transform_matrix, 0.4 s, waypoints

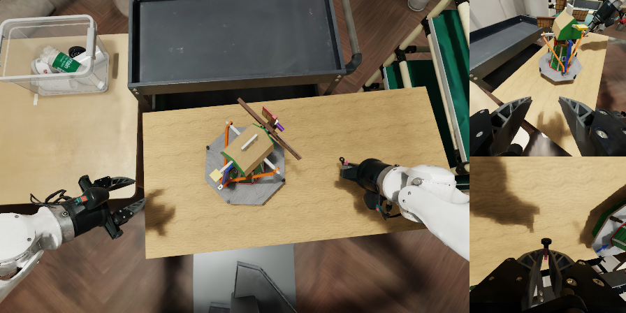R 456 -302 118, 42 17 -89, 1 98 20, 5. L 388 252 224, 39 -59 -71, -83 -56 0, 45. Camera 308 22 861, 24 -1 -97, -4 -100 0
right matrix: -0.909 0.015 0.417 0.456 0.095 0.980 0.173 -0.302 -0.407 0.196 -0.892 0.118; gripper: 0.005
left matrix: 0.392 -0.831 0.394 0.388 -0.587 -0.556 -0.589 0.252 0.708 0.000 -0.706 0.224; gripper: 0.045

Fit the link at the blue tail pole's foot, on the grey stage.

right matrix: -0.913 -0.184 0.365 0.390 -0.090 0.962 0.259 -0.151 -0.398 0.203 -0.894 0.139; gripper: 0.000
left matrix: 0.392 -0.831 0.394 0.387 -0.587 -0.556 -0.589 0.252 0.709 -0.001 -0.706 0.224
